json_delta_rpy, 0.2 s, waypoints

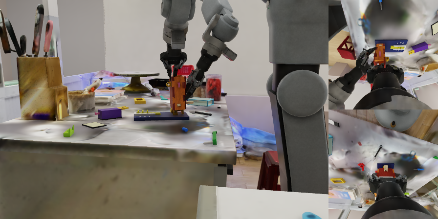R 377 -36 75, 48 12 -87, -25 97 -1, 87. L 423 -21 148, 15 -63 -77, 97 24 -1, 8. Camera 256 1110 236, 17 -97 -18, -99 -17 0

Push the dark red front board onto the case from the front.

{"right": {"position": {"x": -3.0, "y": 0.0, "z": -0.9}, "rotation": {"roll": 0.3, "pitch": 0.6, "yaw": 1.4}, "grip": 0.45}, "left": {"position": {"x": -0.2, "y": 0.1, "z": -0.1}, "grip": 0.00}}
